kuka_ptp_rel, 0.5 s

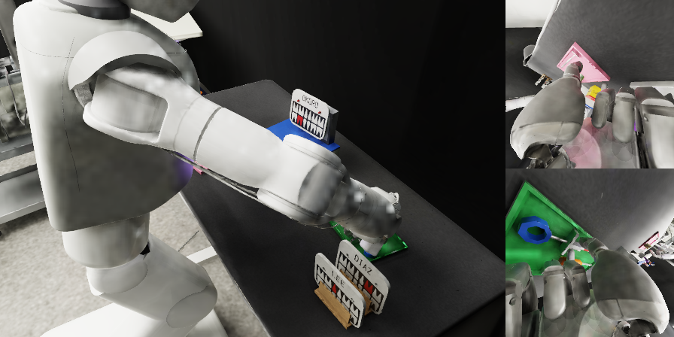R joints 75 -50 -23 60 -84 0 16, 467 -314 20, -15 25 -96, -98 4 17, 22, tips -49 -78 196, -46 -106 194, -30 -74 98, -9 -79 96, 11 -86 85. L joints 108 -58 -97 95 -50 -57 26, 259 359 46, 4 -42 -91, 99 16 -3, 62, tips -59 58 199, -57 133 200, -25 80 101, -5 81 94, 14 86 83. Camera -126 -782 819, 40 66 -63, 86 -52 0

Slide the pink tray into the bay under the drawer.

R: PTP_REL {A1 5.39, A2 -5.32, A3 0.28, A4 9.14, A5 -1.11, A6 4.21, A7 -3.27}
R: GRIP(30.4)
R: SET_thumb({thumb_x -1.6, thumb_y 3.2, thumb_z 1.4})
R: SET_index({index_x -1.3, index_y -3.4, index_z 1.4})
L: GRIP(64.9)
